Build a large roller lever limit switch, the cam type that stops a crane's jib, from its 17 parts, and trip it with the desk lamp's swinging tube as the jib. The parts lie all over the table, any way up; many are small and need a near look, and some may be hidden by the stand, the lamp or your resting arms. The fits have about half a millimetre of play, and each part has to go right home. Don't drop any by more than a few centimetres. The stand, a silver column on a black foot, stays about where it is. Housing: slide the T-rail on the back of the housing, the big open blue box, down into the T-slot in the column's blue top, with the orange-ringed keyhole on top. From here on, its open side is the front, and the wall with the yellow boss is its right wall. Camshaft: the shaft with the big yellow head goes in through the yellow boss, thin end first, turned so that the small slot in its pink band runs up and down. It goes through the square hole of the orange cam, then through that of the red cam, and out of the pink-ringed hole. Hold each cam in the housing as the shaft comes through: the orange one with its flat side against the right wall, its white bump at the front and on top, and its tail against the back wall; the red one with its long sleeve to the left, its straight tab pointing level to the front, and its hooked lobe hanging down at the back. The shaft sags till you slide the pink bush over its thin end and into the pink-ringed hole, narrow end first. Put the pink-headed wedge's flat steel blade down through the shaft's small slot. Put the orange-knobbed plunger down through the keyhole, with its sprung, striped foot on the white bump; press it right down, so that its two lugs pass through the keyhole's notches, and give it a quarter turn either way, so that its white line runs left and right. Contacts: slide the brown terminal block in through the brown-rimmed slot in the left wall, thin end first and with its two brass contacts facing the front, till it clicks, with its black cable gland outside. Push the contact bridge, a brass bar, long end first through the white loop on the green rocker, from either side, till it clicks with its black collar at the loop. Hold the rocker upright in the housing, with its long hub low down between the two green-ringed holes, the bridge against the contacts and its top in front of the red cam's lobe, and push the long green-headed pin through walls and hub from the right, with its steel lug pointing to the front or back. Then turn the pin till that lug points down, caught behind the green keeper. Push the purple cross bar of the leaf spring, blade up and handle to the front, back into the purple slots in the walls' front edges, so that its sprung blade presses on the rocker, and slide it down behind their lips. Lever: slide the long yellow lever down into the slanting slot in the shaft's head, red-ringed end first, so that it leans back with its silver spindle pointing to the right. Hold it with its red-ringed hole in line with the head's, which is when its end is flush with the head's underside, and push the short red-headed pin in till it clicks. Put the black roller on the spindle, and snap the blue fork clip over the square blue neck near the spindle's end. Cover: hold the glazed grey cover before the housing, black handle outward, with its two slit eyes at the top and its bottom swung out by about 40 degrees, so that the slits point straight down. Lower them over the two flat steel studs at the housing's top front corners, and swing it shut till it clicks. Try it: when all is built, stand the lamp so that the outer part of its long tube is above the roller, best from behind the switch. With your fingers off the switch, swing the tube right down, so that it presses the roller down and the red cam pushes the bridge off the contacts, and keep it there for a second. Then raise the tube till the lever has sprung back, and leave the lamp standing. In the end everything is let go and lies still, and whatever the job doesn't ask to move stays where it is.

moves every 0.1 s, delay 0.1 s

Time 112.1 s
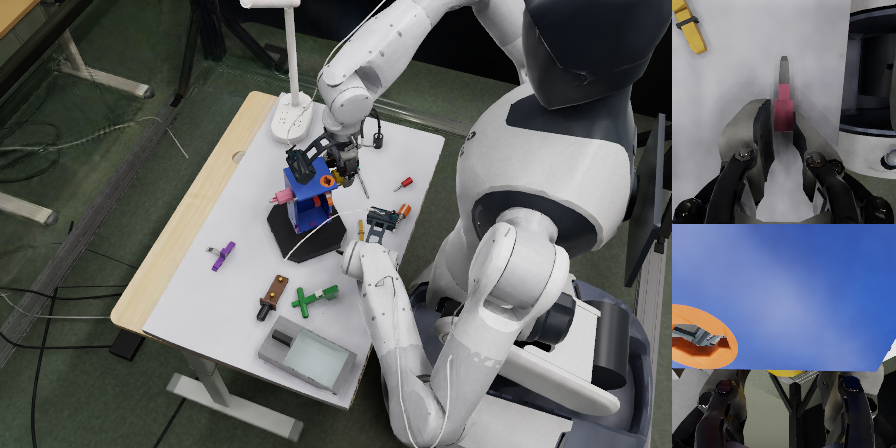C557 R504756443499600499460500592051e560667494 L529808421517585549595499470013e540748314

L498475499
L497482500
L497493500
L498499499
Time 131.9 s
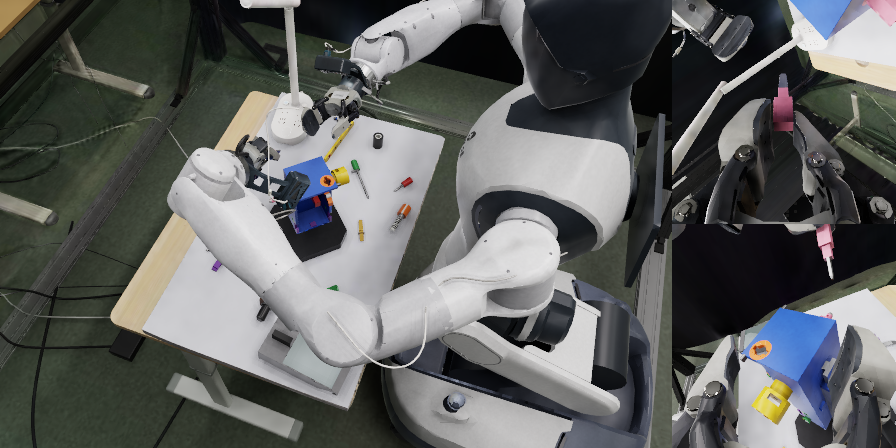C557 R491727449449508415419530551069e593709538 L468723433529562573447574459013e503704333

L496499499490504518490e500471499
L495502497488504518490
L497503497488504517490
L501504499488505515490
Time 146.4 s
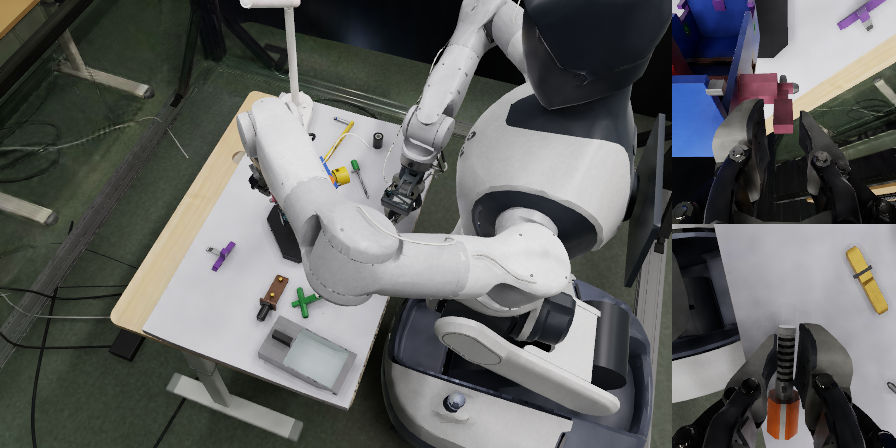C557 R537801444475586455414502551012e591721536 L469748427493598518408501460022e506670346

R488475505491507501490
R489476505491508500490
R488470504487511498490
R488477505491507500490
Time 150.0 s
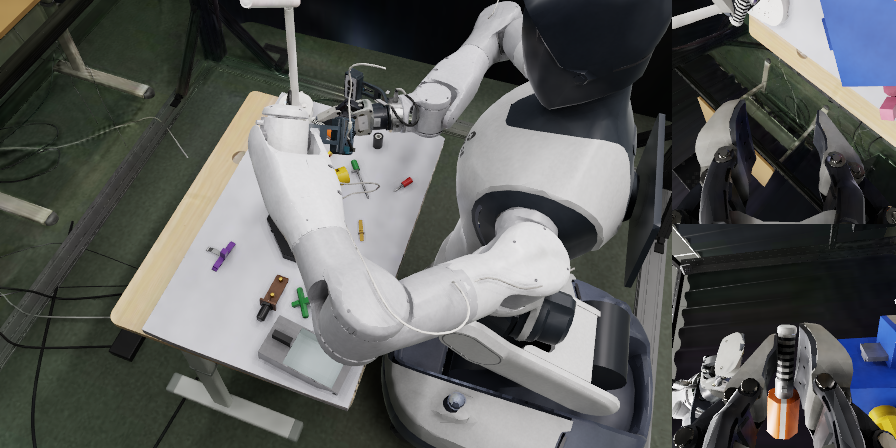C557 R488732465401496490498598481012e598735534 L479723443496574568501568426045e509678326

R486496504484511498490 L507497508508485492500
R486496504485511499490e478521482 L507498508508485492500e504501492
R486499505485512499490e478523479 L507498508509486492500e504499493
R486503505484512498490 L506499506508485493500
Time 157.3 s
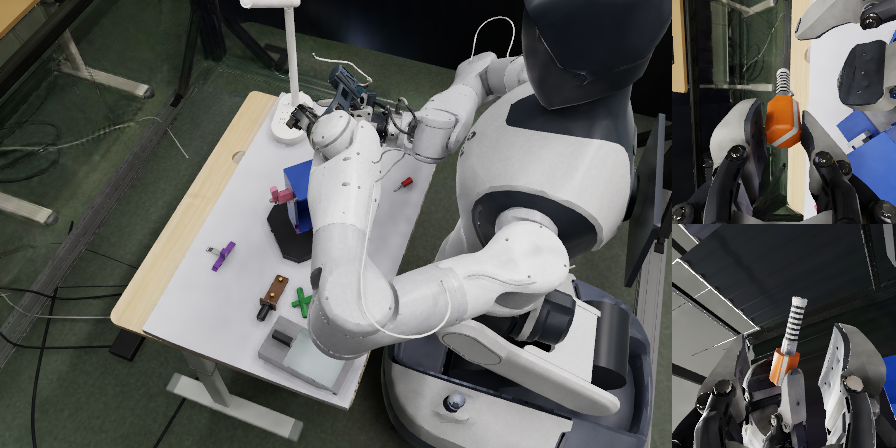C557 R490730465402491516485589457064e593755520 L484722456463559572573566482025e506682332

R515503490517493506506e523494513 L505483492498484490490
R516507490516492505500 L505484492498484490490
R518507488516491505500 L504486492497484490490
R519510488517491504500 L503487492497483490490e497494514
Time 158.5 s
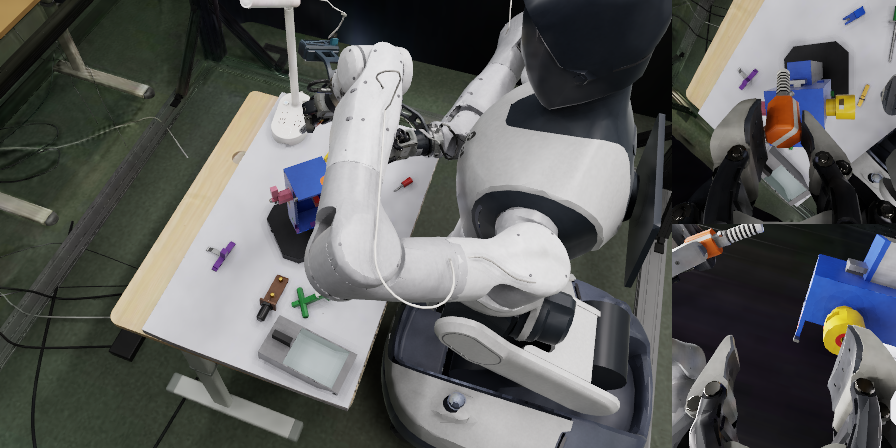C557 R515742451408480466474596514069e618738535 L489712446459584536589529536025e507668346

R501501499e504503498 L502500491497485491490
L503501491497483489490
L503502491497483489490e509483508
L503503490497483489490e510481507
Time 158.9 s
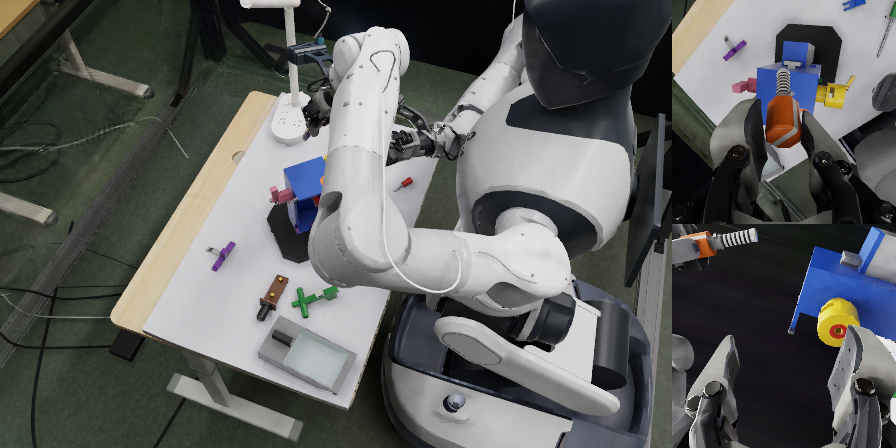C557 R515742451408481465475596514069e620738535 L492713442466591524583517553025e509664349

L500502489497482491490
L502505489497482490490
L504506491497483489490
L504508491497483489490e507489506
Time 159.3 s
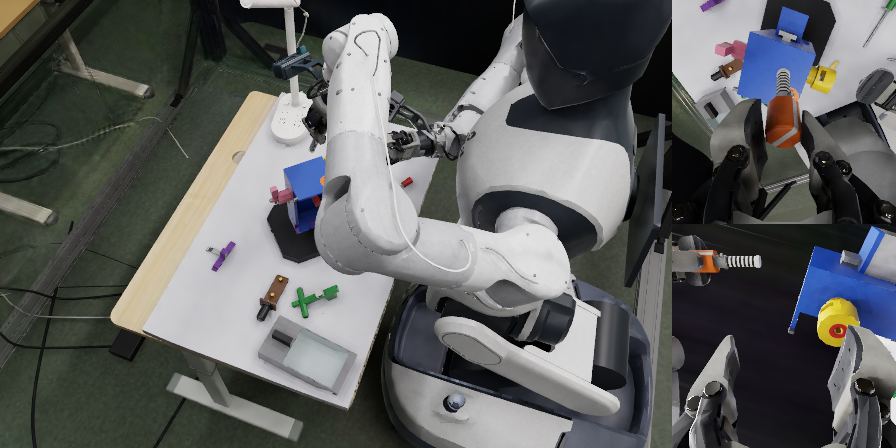C557 R515743450408481465475596514069e620738535 L493715438475596513569508572025e511660351

L504509490497483489490e508488505
L500510488497482490490
L502512489497482489490
L503514492497486490490
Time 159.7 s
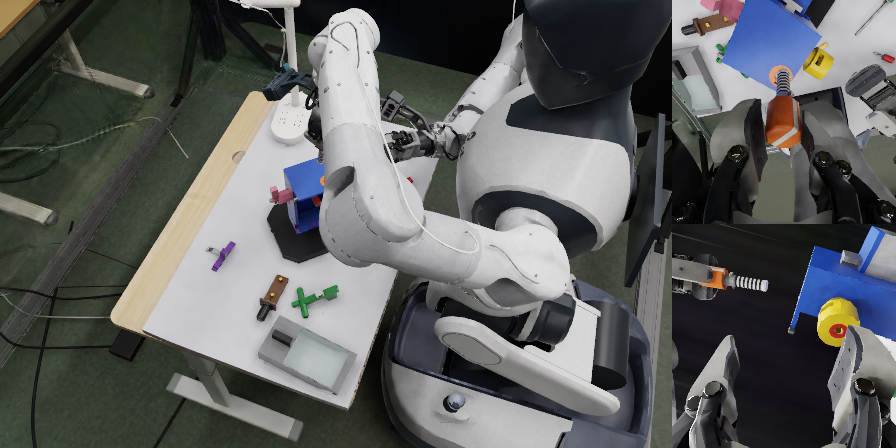C557 R515743450408481465475596514069e620738535 L495718435487599506553502585025e512657353

L502513494498489493490e503495503
L502511495498491494490e505492502
L499507494498493497490
L499506496499495497490
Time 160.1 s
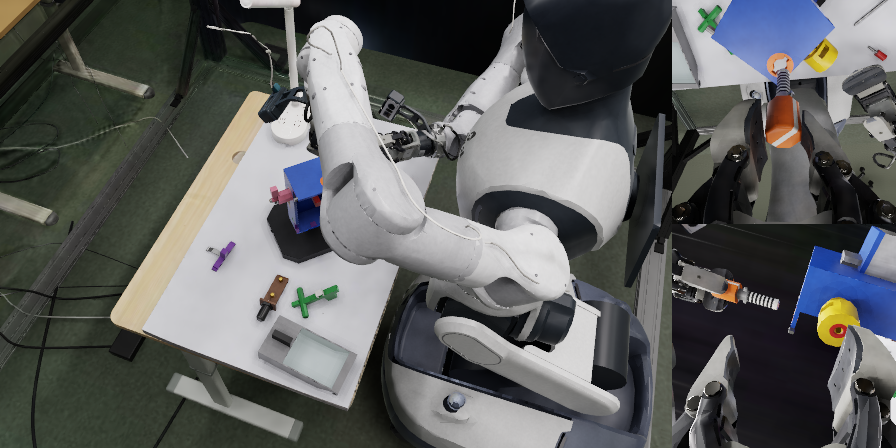C557 R515743450408481465475596514069e620738535 L496723432497600502539500592025e513657354

L500506498499498498490
L499507498e506492502
L499507499e508489502
L497506497
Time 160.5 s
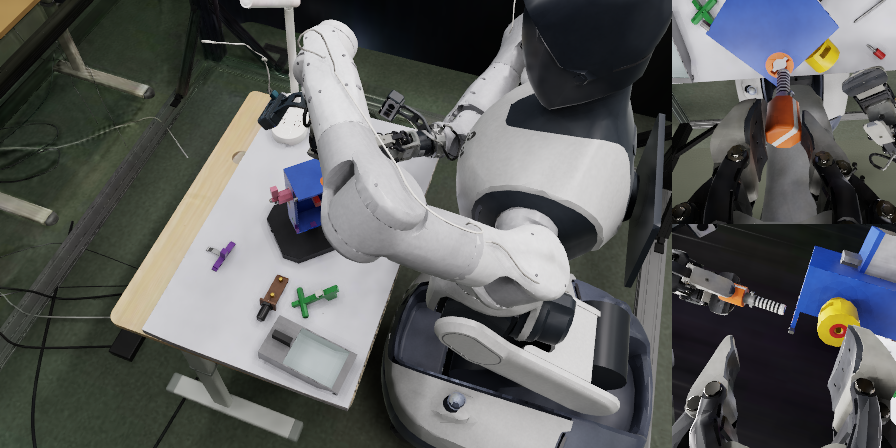C557 R515743450408481465475596514069e620738535 L496725432500600502538499593025e513656355

L499504498
L501502499
hold
hold
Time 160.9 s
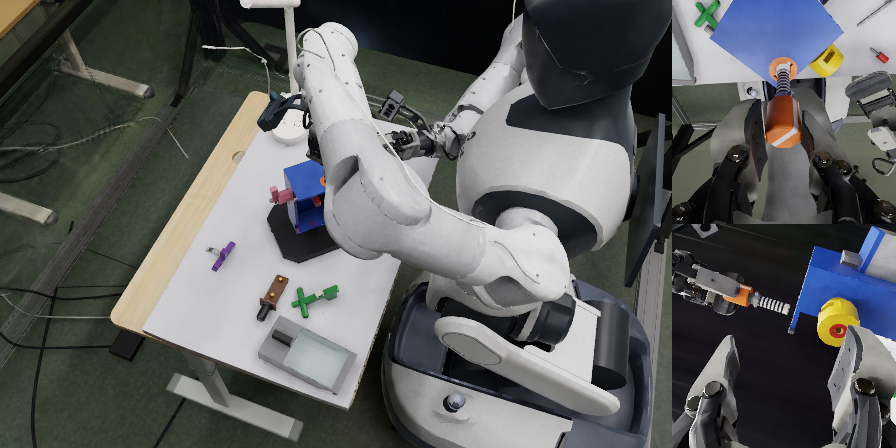C557 R515743450408481465475596514069e620738535 L496726432499600501538500593025e514655355

L500503499
L500506499500499500490
L501505500
L501503500e508490503
L500502500e511486504
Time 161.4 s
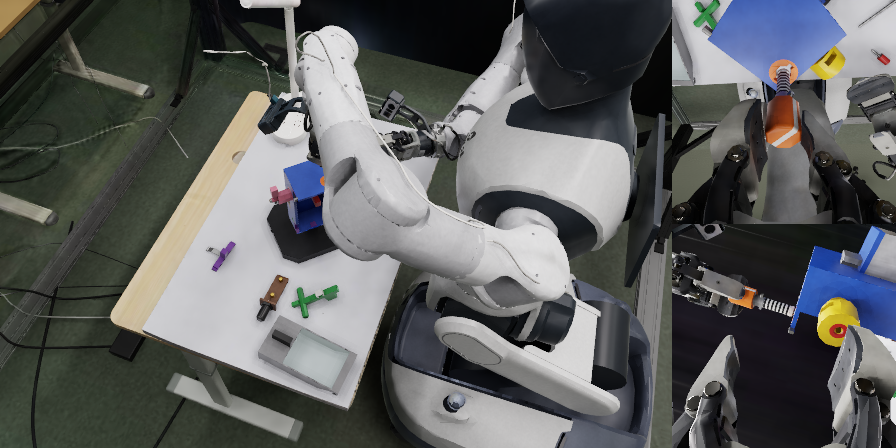C557 R515743450408481465475596514069e620738535 L496728432499600501537499593025e514655355

L497503497
L498503498
L500504499
L500504499e509489505
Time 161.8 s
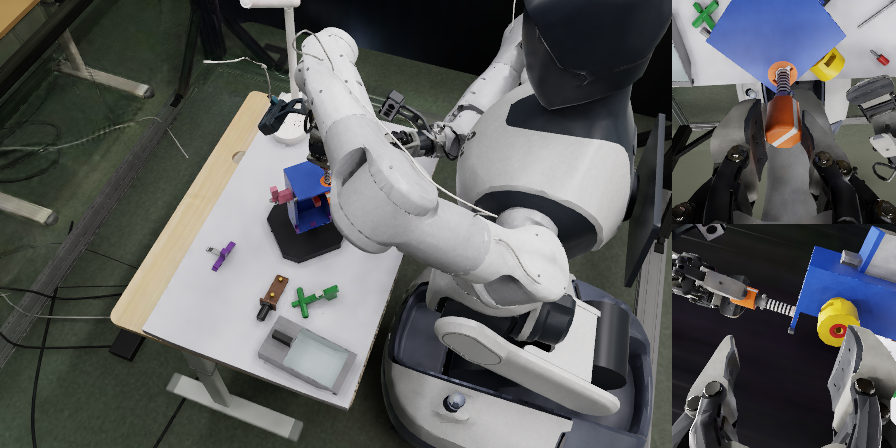C557 R515743450408481465475596514069e620738535 L496728432499600501537499593025e516652356

L500504499e512486507
L499502498
L499502498
hold
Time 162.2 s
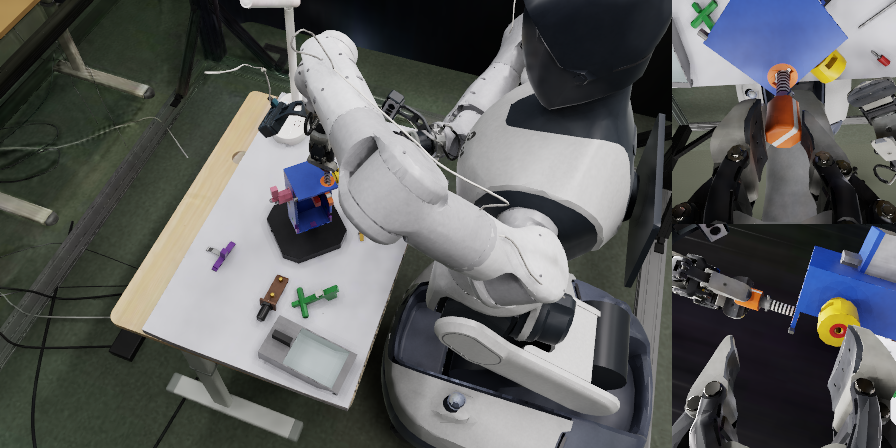C557 R515743450408481465475596514069e620738535 L496730432499600501537499593025e519649358

hold
hold
L500504500
L500507500
L500509500
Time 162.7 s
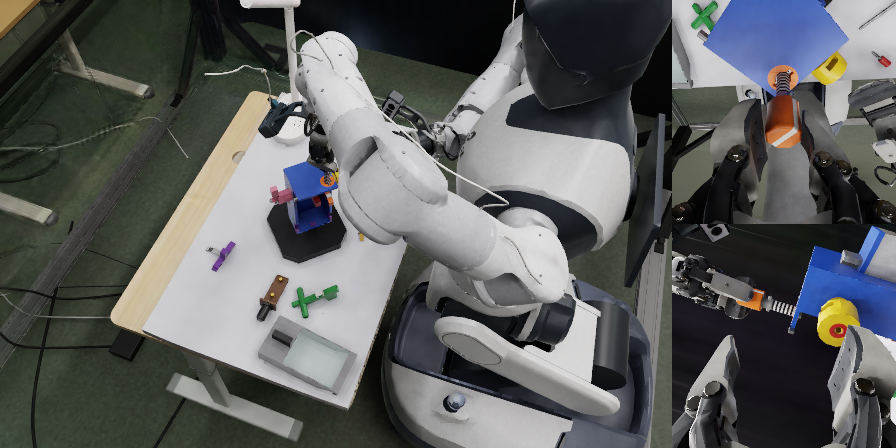C557 R515743450408481465475596514069e620738535 L496731432499600501537500593025e519649358

L501509500e507493506
L501509500e510490508
L498508498
L499508498
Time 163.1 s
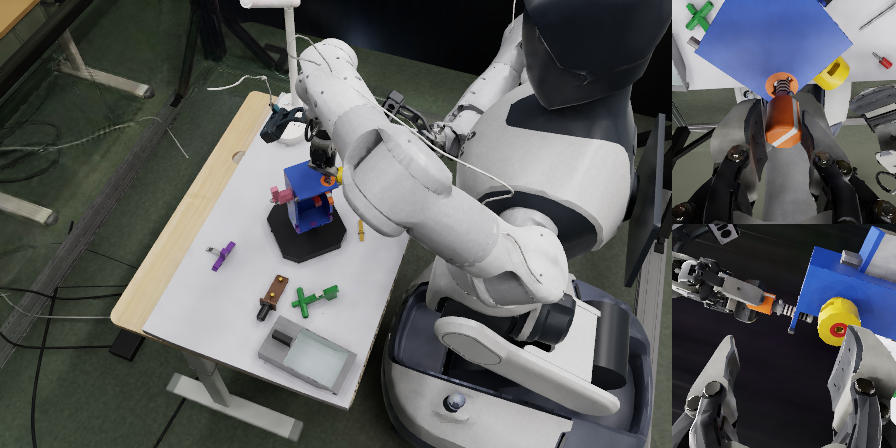C557 R515743450408481465475596514069e620738535 L496735432499600501537499593025e520648360

L500509499
L501508499e507494507
L500506499e510491508
L498503498
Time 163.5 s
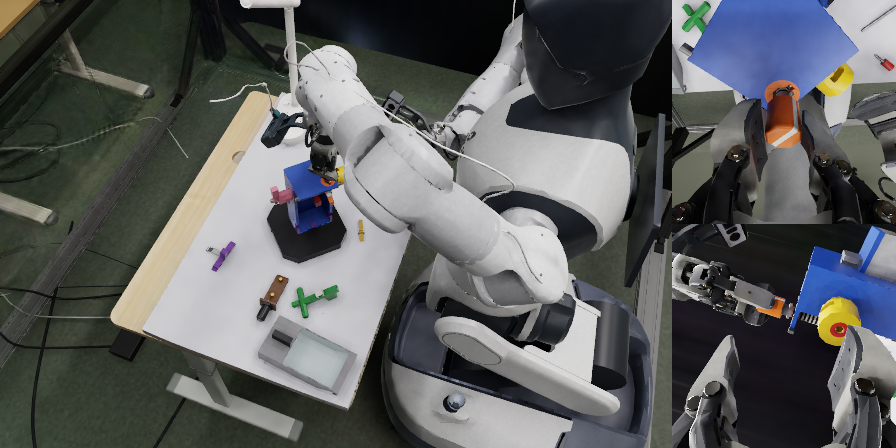C557 R515743450408481465475596514069e620738535 L497737432500600502537499593025e521647361

L499504499
L500504500
L500505500e507495507
L500505500e508493508
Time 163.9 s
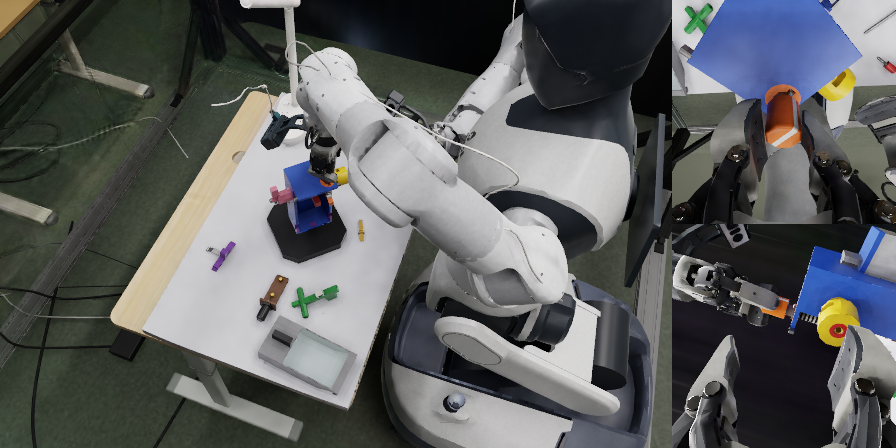C557 R515743450408481465475596514069e620738535 L496739432500600502537499593025e522646363

L499503498
L499503499
L500504500
L500505500
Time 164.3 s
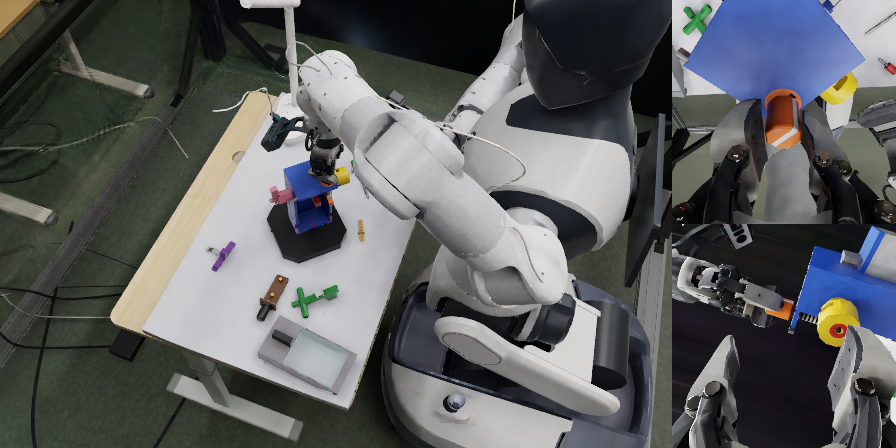C557 R515743450408481465475596514069e620738535 L496740432499600501537499593025e524645365

L500506500e505496507
L500504500e506496506
L499502498
L499502499
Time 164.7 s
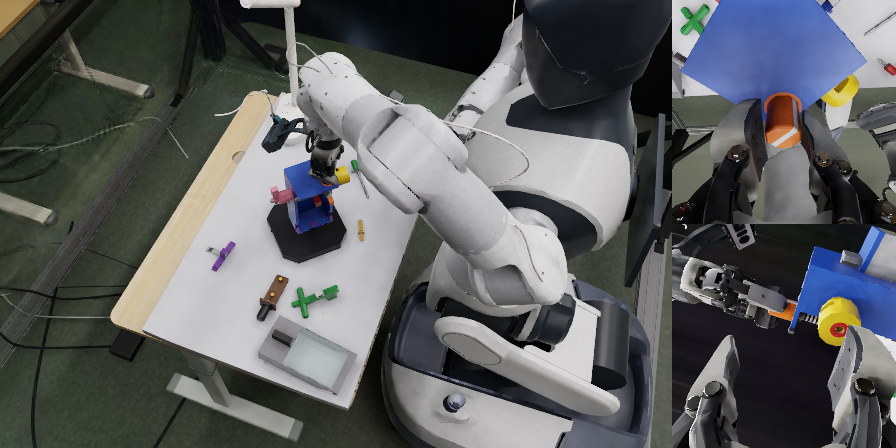C557 R515743450408481465475596514069e620738535 L496741432499600501537499593025e525644366

L499502499
L499502499
L499502499
L500502499
L500502499
L499502499
L499502499
L500502499
L500502499
L499502499
L499502499500507499490
L500502500500514498490
L500502500500516499490
L500502500500517500490
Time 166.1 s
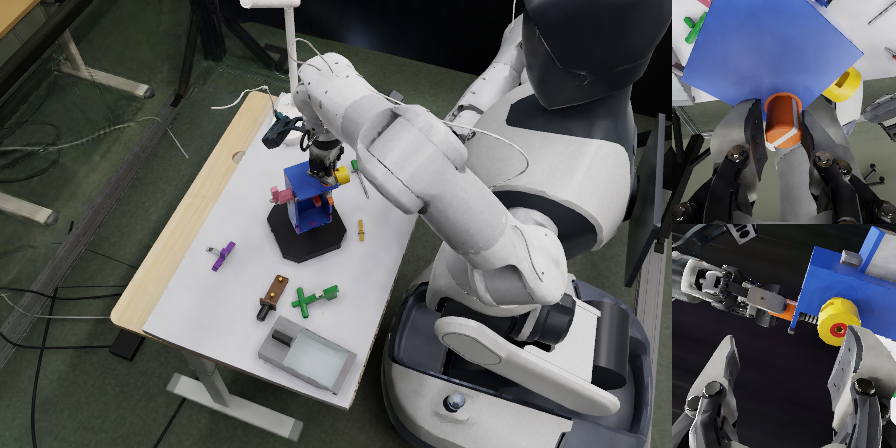C557 R515743450408481465475596514069e620738535 L496741432500600502551498586025e525644366

L500502500500518500490
L500502500500518500490
L500502500500518500490e493506496
L500502500500518500490e491507495
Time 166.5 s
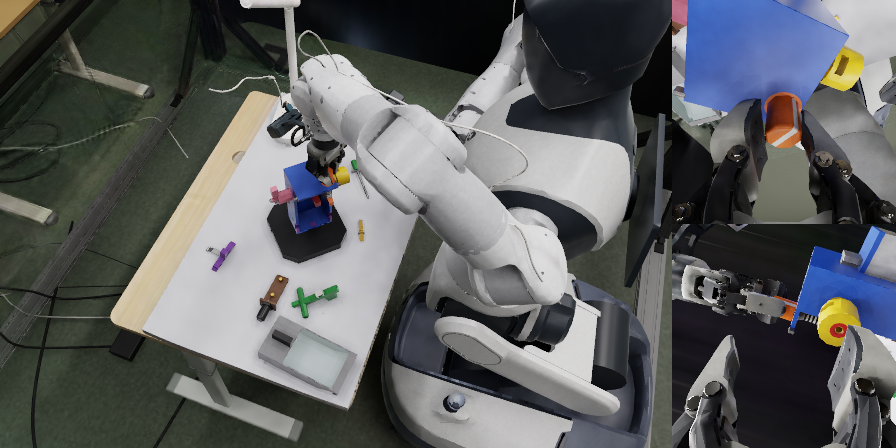C557 R515743450408481465475596514069e620738535 L496741432500600501572499570025e524645366

L501502501500518499490
L501502501500518499490
L500502501500517499490
L500502501501517499490
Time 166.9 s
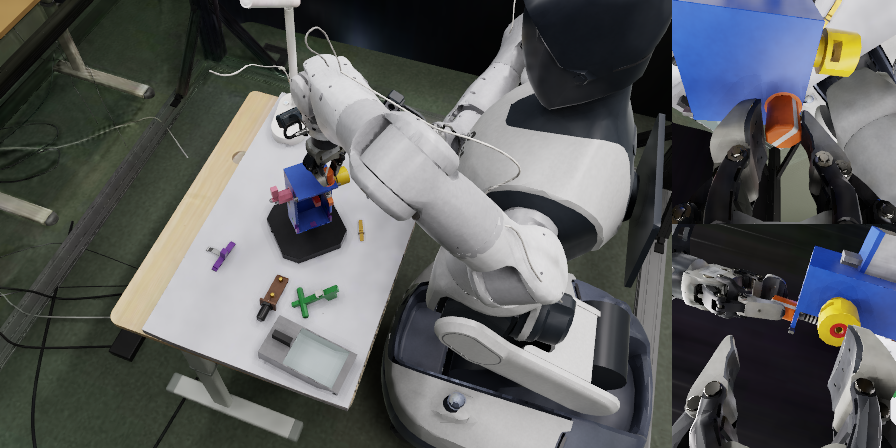C557 R515743450408481465475596514069e620738535 L497741432501600501586499552025e522646365

L500502501501518500490
L500502500500518500490
L501502500500518500490e492507496
L501502500500518499490e491508495
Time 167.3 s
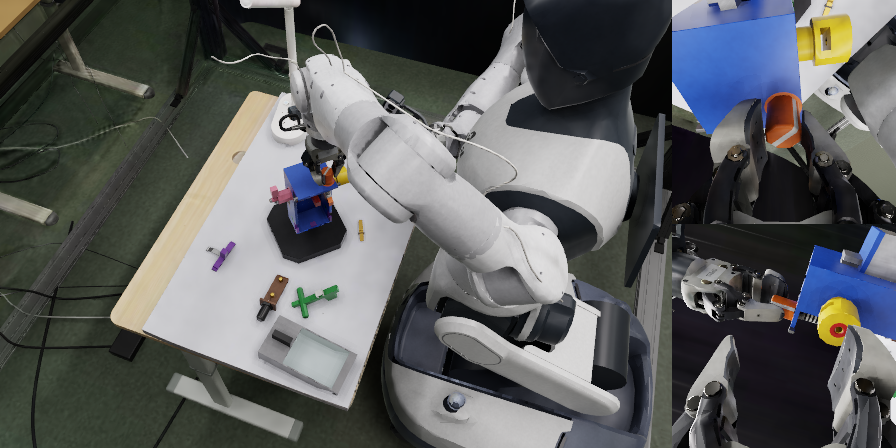C557 R515743450408481465475596514069e620738535 L497741432501600501597499524025e521647364

L501502501501517499490
L501502500500517500490
L501502500500518500490
L501502500500518499490
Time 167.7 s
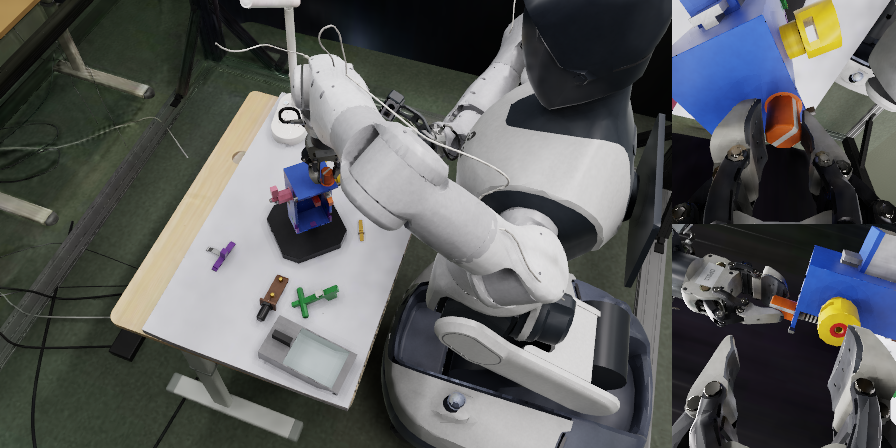C557 R515743450408481465475596514069e620738535 L497741432501600500600499498025e519649363

L500502500500518499490
L500502500500517499490
L500502500501517500490
L500502500501517500490e491509494
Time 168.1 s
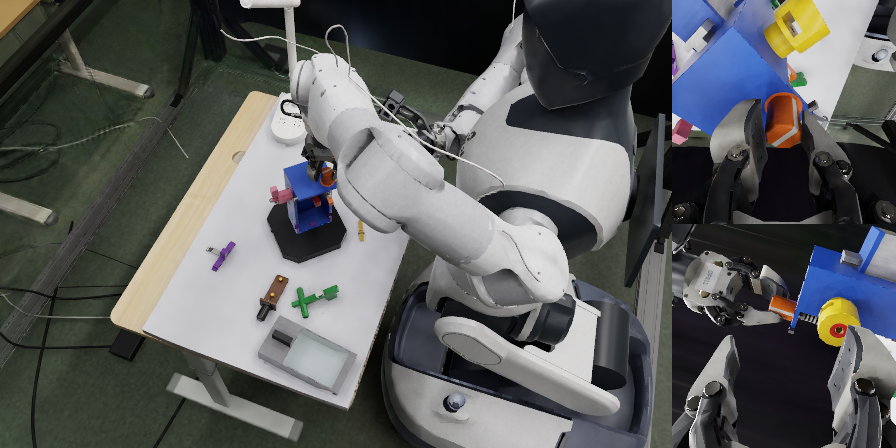C557 R515743450408481465475596514069e620738535 L497741432502600500597498475025e518650362

L501502500500510500490e493508496
hold
hold
hold
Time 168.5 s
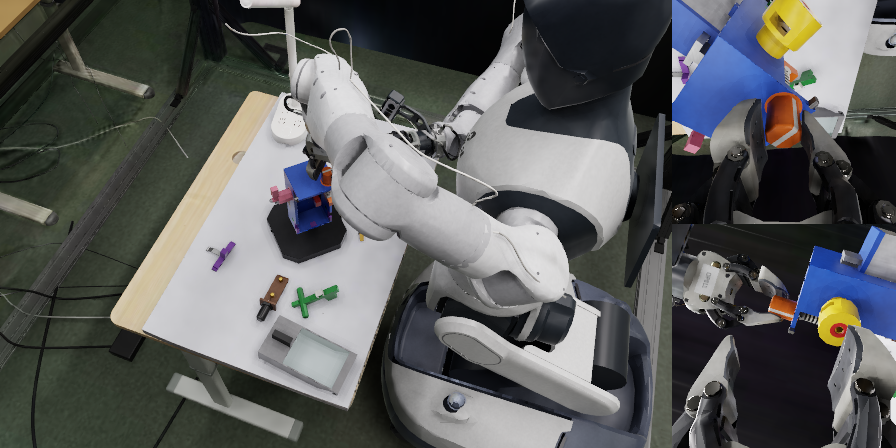C557 R515743450408481465475596514069e620738535 L497741432502600500593499464025e516652361

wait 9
L499502500500500499514
L499502500500500499512
L500502500500500500510
hold
hold
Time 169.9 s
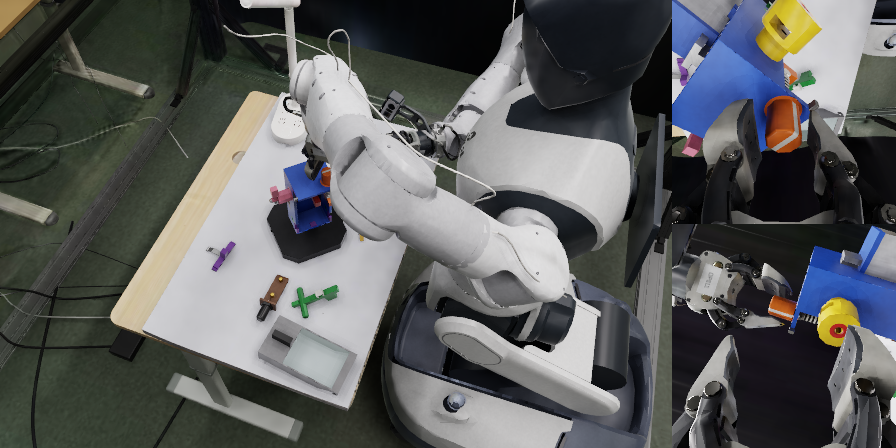C557 R515743450408481465475596514069e620738535 L497742432503600500593498464035e516653361

hold
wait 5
L499492500
L499485500
L499481500
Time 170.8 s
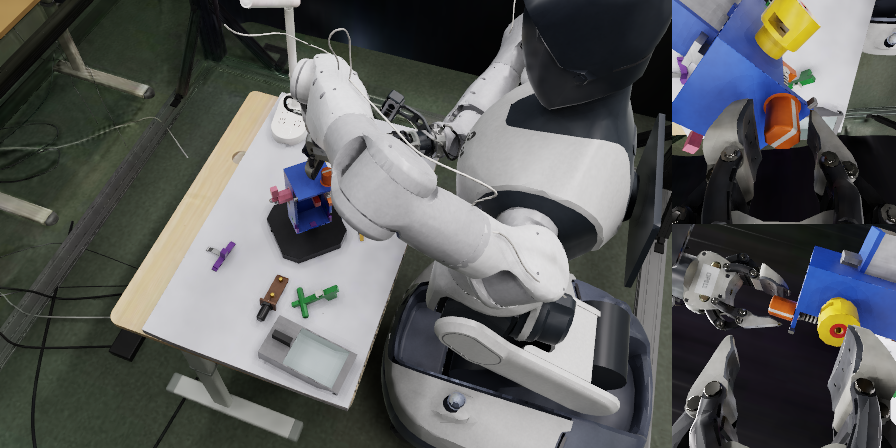C557 R515743450408481465475596514069e620738535 L497740432502600500593498464035e516652361

L499482500
L494486486502498503508
L489489473504496506508
L489492467504496507506
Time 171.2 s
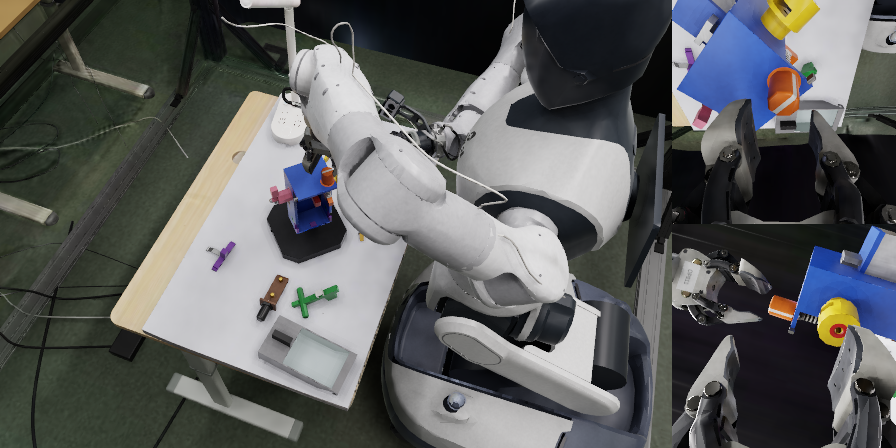C557 R515743450408481465475596514069e620738535 L496734429499600502594502465040e518650356

L489503469503497505500
L487513470503497503500
L486518469503497503500
L492512481502498501500
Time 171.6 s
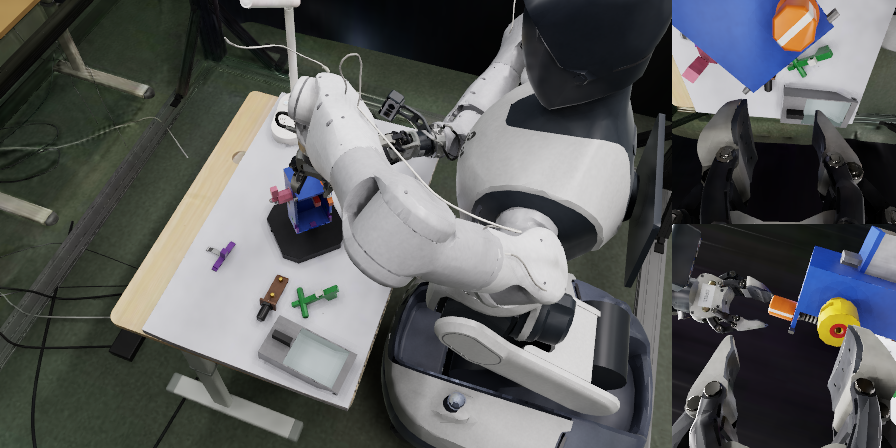C557 R515743450408481465475596514069e620738535 L489736416490599508595512470043e520651341

L491512482502498500500e495515477
L484514478504498501500e495521471
L482517472505497500500
L491511482503498499500
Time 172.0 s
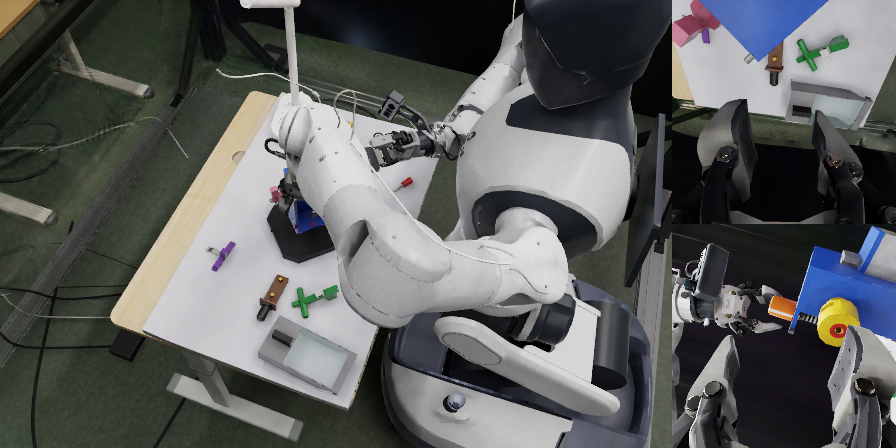C557 R515743450408481465475596514069e620738535 L483741408487598512595516473043e519657331

L489513483503497498500
L483516481504497498500
L479521474505495498500
L488513484503496498500e499517484
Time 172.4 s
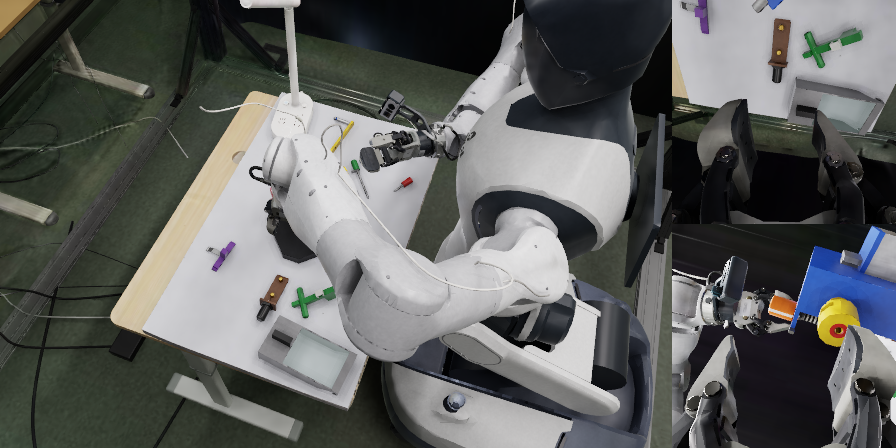C557 R515743450408481465475596514069e620738535 L477746400488598517596516477043e518663323

L489517488502498497500
L484523489503500496500
L480530484503499495500
L488520489502498496500
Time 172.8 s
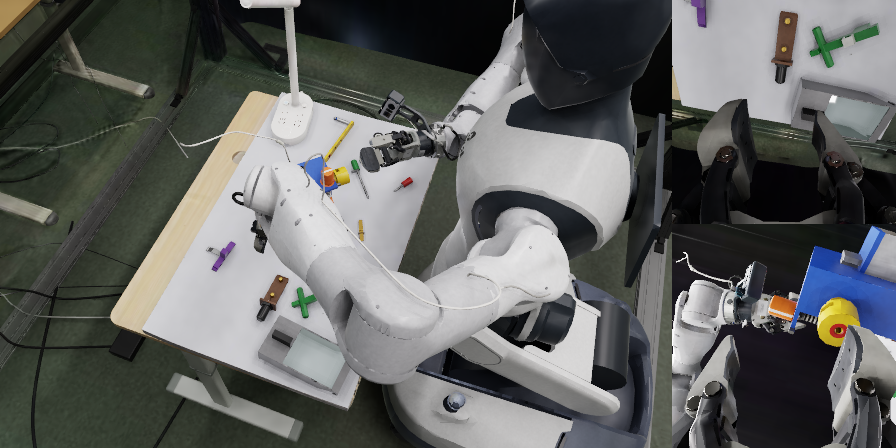C557 R515743450408481465475596514069e620738535 L471754396492597521597513479043e517669320

L491521488501498497500
L490526486
L488533482
L494521488
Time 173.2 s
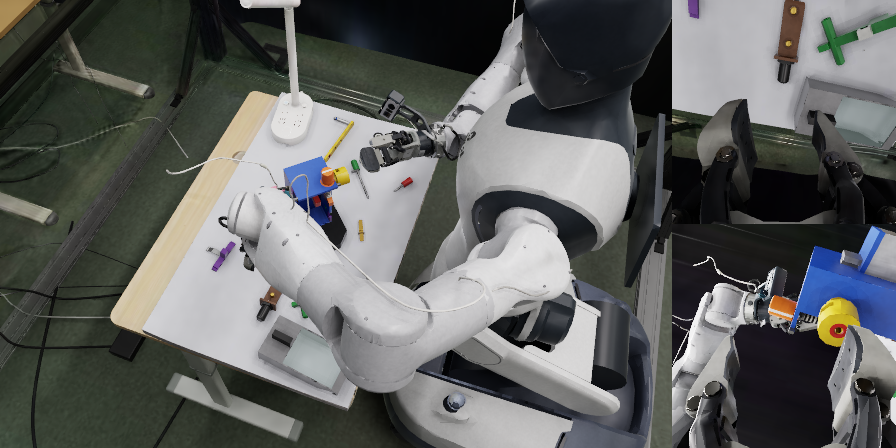C557 R515743450408481465475596514069e620738535 L466763391493597522597511480043e515674319

L494522488500500498500e496515498
L490528487500502498500
L489535483499501497500
L494521490
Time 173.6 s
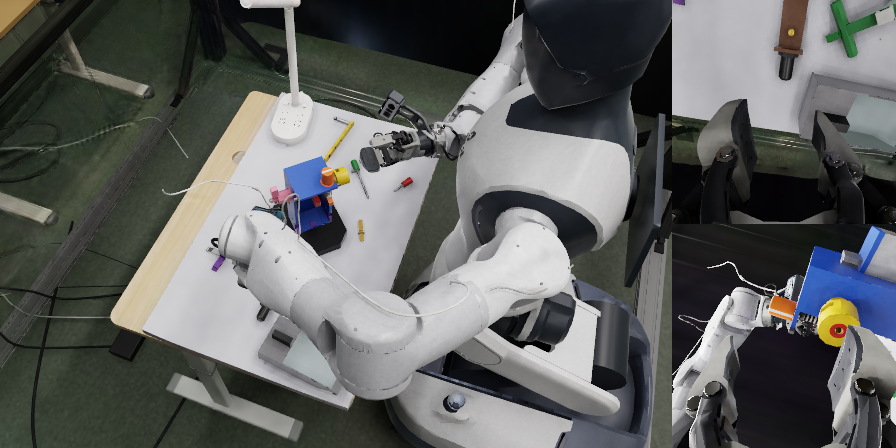C557 R515743450408481465475596514069e620738535 L463772387495597522597510478043e513679318

L495522492499502498500
L493529492498505498500
L493534488497505497500
L495523493498503497500
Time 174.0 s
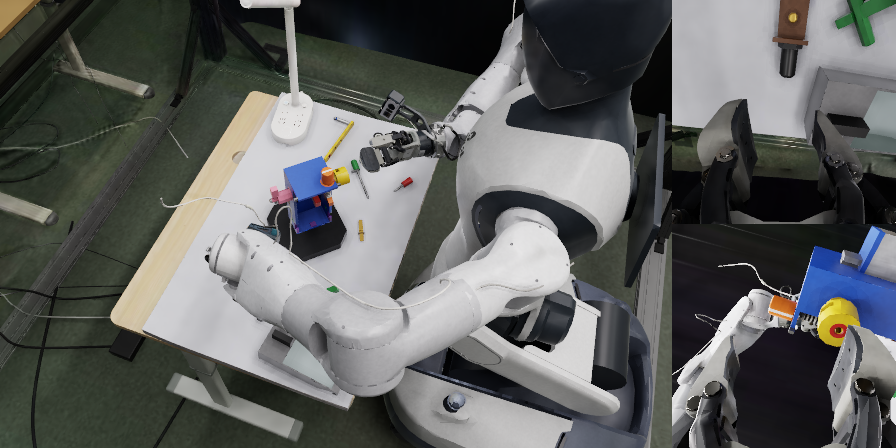C557 R515743450408481465475596514069e620738535 L460782384498598521596507473043e510684321

L498519497498502498500
L499518501498503498500
L501519501498504498500
L500515501498503498500
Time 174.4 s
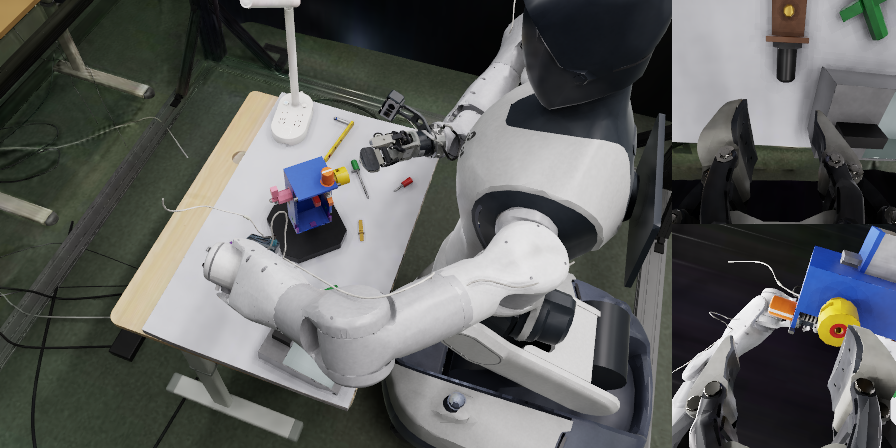C557 R515743450408481465475596514069e620738535 L459790383502598518595504468043e507687326

L500512501498502498500e494500513
L499510501499502499500e495498513
L499509498498502500500
L500508497
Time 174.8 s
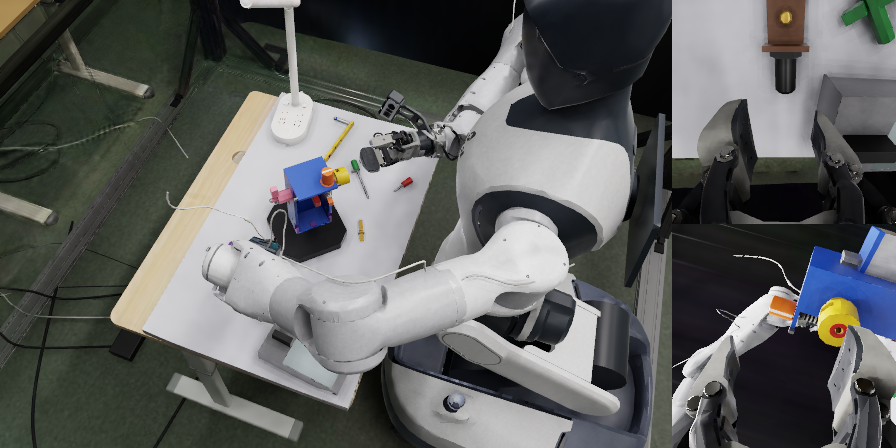C557 R515743450408481465475596514069e620738535 L459794383504599517594502466043e505688330

L500508499499501499500
L500508499499502499500
L500506499e496497511
L501503500e497495509
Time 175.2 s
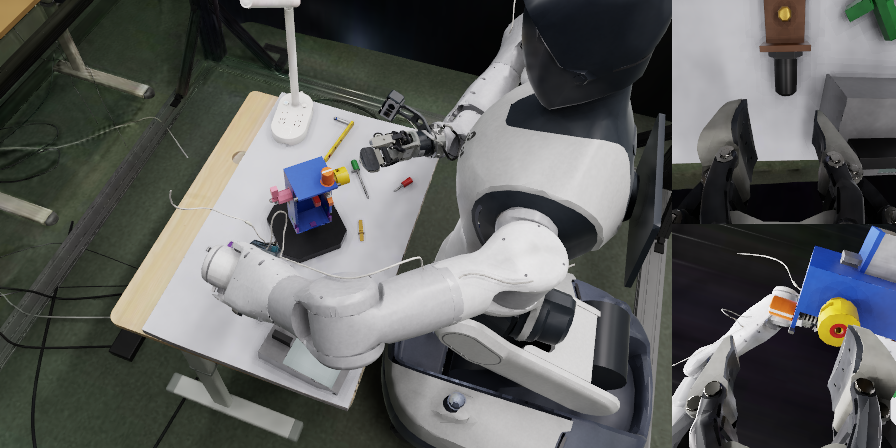C557 R515743450408481465475596514069e620738535 L459797383505599516593501464043e504689331

L500501498
hold
hold
hold
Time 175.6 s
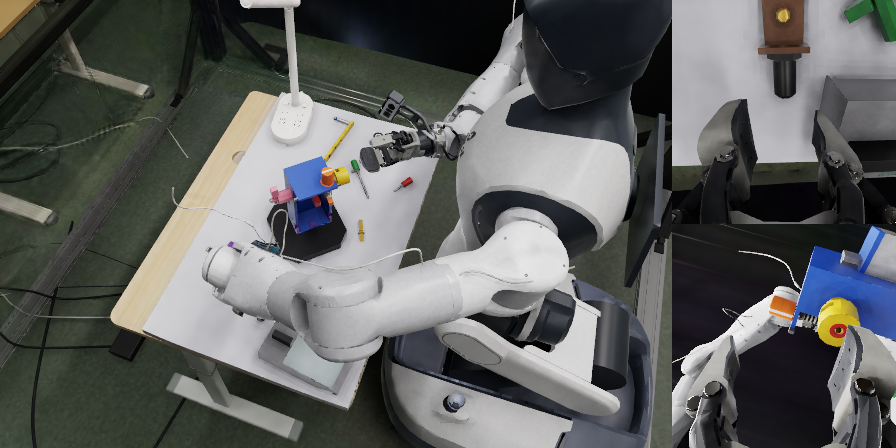C557 R515743450408481465475596514069e620738535 L459797383505599515593501463043e504688334

L501510501499500499492
L502519502499500499492
L503523502499500500494
L502521501
L501516502
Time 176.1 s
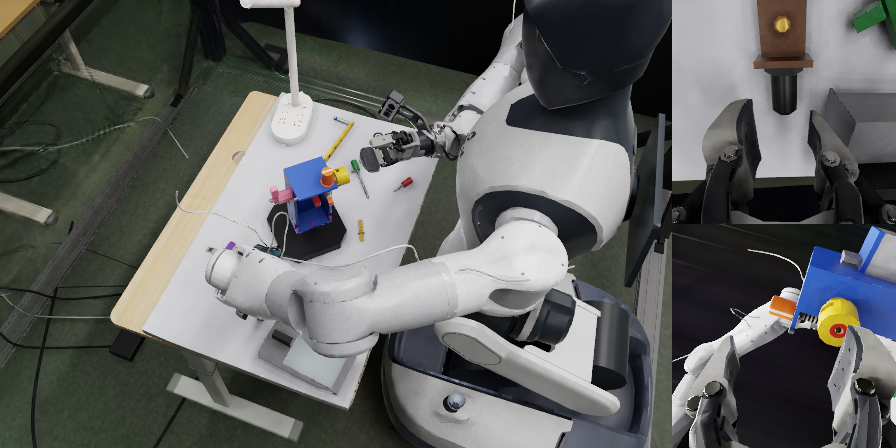C557 R515743450408481465475596514069e620738535 L460804384505599514593500463036e502691336

L501512502
L500508502
L500506501e498498509
L500503500e498496508
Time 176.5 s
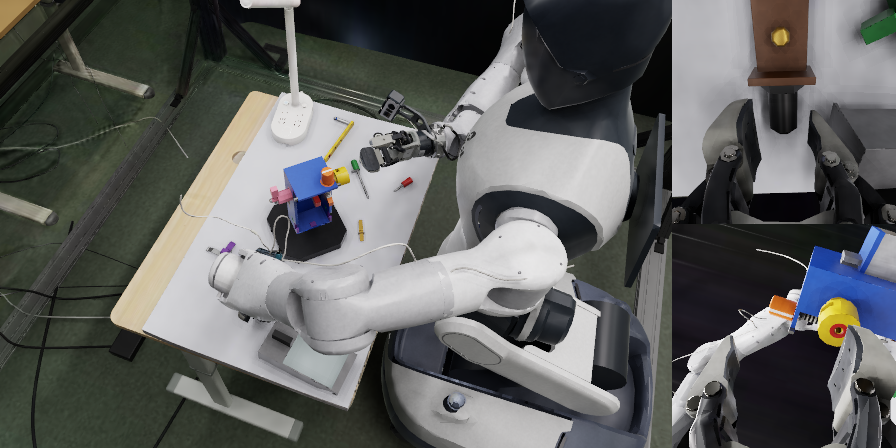C557 R515743450408481465475596514069e620738535 L460808385506599515593500463036e502693338

L499501498
L499500499500500500464
L500500500501500499464
L500500499500500500476
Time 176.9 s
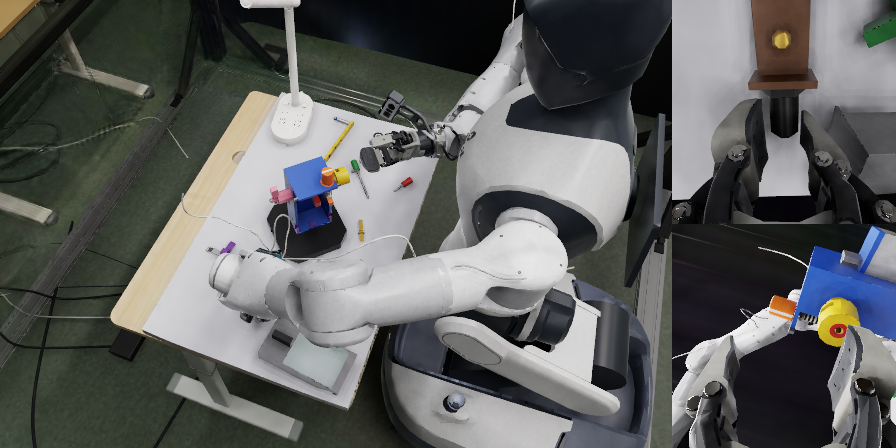C557 R515743450408481465475596514069e620738535 L460808385506599514593500463022e501692340

L500500499500500500481
L500500499500500500481
L500500499500499500481
L500496498
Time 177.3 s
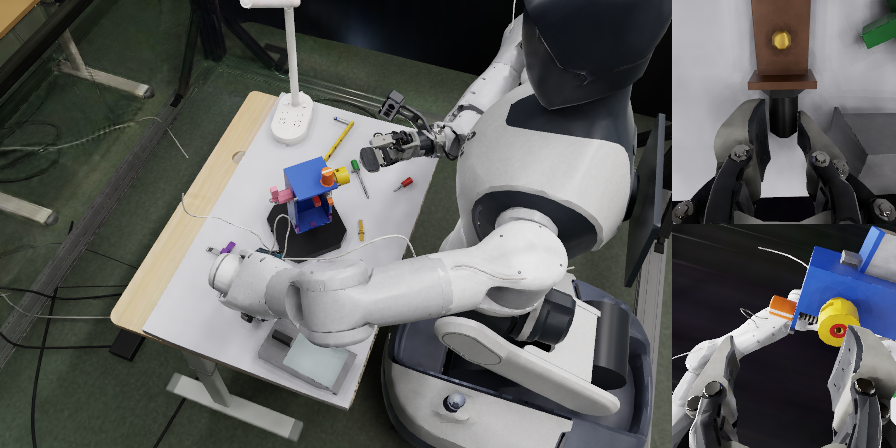C557 R515743450408481465475596514069e620738535 L460808385506599515593500463020e501692340

L500492499
L499483499
L500476499
L499482499
